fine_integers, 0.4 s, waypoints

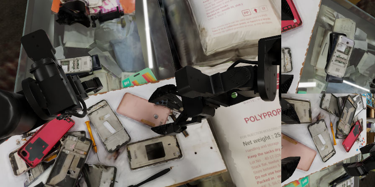R 317 -114 86, 30 63 -72, 93 -35 9, 70. L 457 61 82, 40 -2 -92, 5 -100 4, 105. Camera 148 6 621, 41 -19 -89, -43 -90 0
31726,-11415,8614,-21210,-15347,-9383,6972,45686,6077,8191,30424,933,6316,10520

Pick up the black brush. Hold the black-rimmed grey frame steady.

25000,-7524,6040,-19931,-17715,-7060,6014,45445,3557,5178,31076,1672,3013,10520
